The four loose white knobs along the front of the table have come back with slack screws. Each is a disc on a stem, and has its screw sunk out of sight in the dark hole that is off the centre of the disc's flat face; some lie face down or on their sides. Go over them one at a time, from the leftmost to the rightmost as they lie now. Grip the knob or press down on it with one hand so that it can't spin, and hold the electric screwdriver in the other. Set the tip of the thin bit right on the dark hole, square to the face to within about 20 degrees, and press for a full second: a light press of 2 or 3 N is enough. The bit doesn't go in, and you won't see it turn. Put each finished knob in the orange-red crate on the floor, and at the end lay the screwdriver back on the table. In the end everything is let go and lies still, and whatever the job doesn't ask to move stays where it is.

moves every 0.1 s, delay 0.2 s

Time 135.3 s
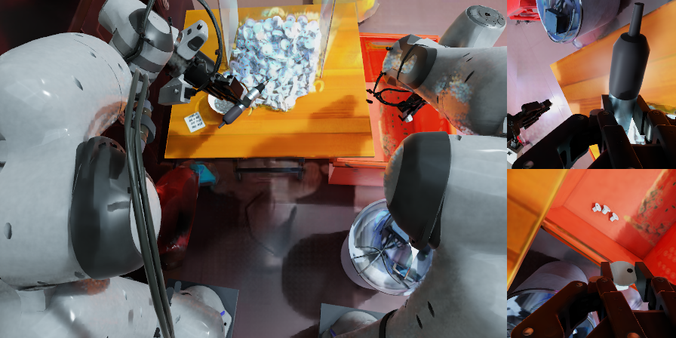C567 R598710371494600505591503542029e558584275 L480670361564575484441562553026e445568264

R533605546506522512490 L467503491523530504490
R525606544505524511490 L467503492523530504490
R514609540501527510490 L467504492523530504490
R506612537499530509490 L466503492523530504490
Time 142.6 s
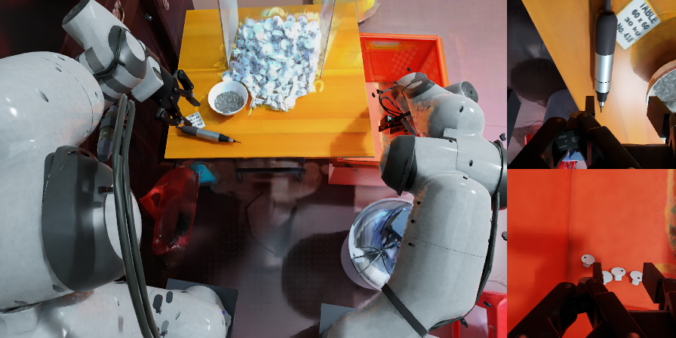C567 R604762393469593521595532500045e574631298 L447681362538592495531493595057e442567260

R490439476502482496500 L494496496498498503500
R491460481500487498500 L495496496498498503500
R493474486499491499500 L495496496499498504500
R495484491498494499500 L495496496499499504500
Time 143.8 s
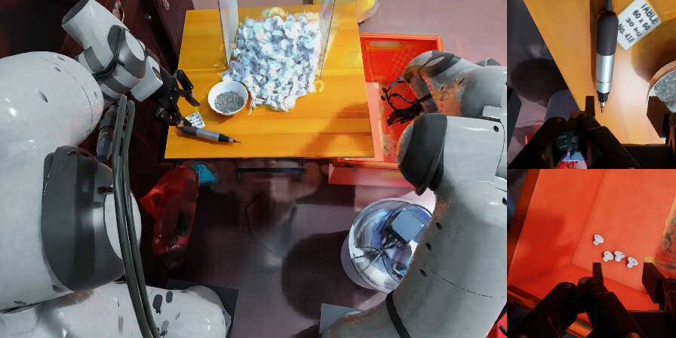C567 R601739385470593519594526524045e571607291 L446681362538592495531493595057e441566260

R502495503 L496497496499499503500
R503498503 L498498497
R503500503 L500500497
R503501503 L501501497
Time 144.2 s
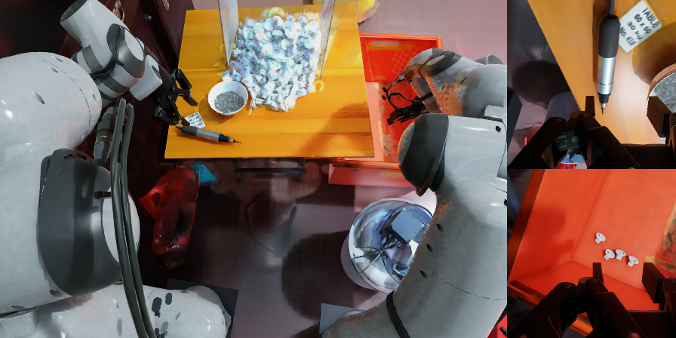C567 R600737384469593518593526526045e571606291 L445679362536593495530494595057e441566259

R503501503 L501501497
R503501504 L501501497
R502501504 L501501497
R502502503 L501501498
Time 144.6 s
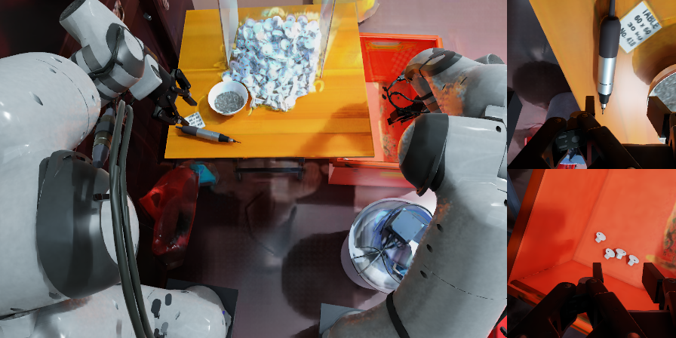C567 R601737384469593518593526525045e571606291 L445679362535593495530494595057e441566259

R501503502 L502501498
R501504502 L502501498
R501504502 L501501498
R501504502 L501501498
R501504502 L501501498
R501504502 L501501498
R501504502 L501501498
R501503502 L501501498
R501503502 L501501498
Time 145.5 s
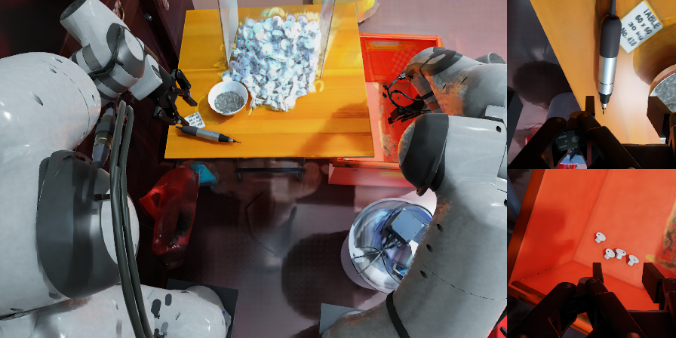C567 R601737385469593518593526524045e571606291 L445679362535593494530495595057e441566259

R501502502
hold
hold
hold
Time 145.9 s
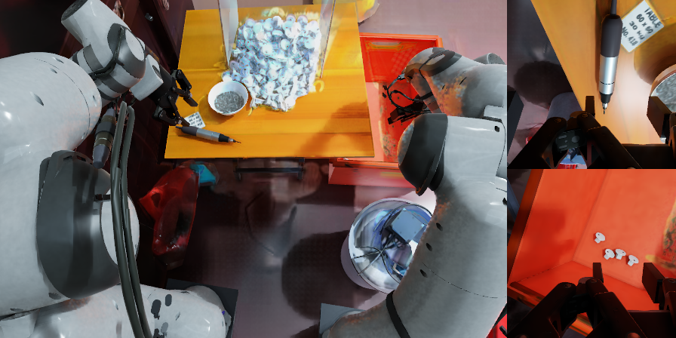C567 R601737385469593517593526524045e571607291 L445680361535593494530495595057e441566259

hold
hold
hold
hold
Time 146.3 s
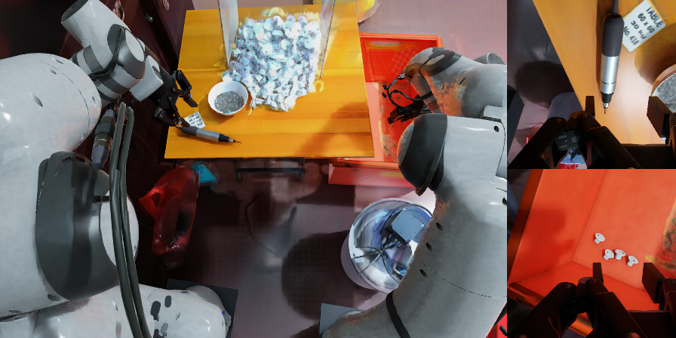C567 R601737385469593518593526524045e571607291 L445680361535593494530495595057e441566259

done
